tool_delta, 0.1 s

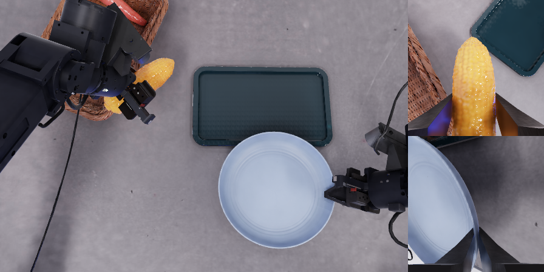R 219 686 89, -57 82 3, 81 57 -12, 5. L -104 629 267, 36 89 28, 62 0 -79, 43. Camera 752, 1 96 27, 100 -1 0

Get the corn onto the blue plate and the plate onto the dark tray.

R508498505498502501495 L510537505495500510484
